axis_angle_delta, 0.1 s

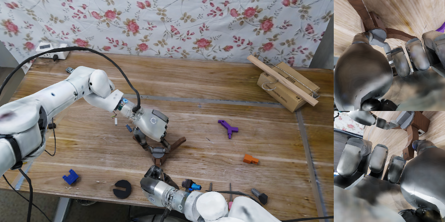R 384 18 62, 70 5 -71, 8 -100 0, 15, tips 33 -146 241, 32 -170 241, 29 -143 144, 51 -138 138, 63 -148 117. L 475 25 71, -5 -13 -99, 0 -99 13, 32, tips -44 149 230, -43 192 230, -14 157 133, 6 159 130, 23 168 117. Camera 36 -36 891, 60 4 -80, 6 -100 0

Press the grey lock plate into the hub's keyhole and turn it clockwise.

right position: 0.0 0.0 0.0; rotation: -0.57 -0.30 -0.77 0.1; gripper: 1.4; index: 0.0 0.0 0.0
left position: 0.4 0.1 -0.3; rotation: 0.67 -0.31 -0.67 3.0; gripper: 0.0; thumb: 0.0 0.0 0.0
